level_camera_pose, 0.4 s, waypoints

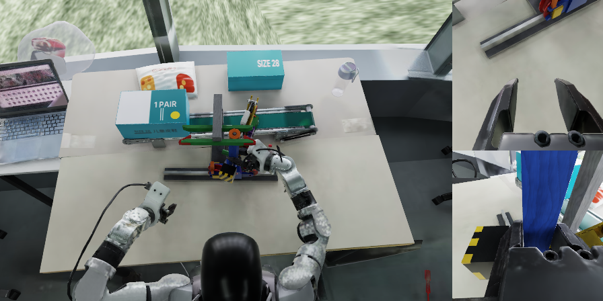R 5 903 431, -90 25 36, 38 0 93, 24. L -184 924 289, 33 77 55, 86 1 -52, 38. Camera 1063, -1 90 45, 100 2 0
R501726358410525536538500593024 L454731322533577555586501448038

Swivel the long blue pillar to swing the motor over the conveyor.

R502726357405525518519500598000
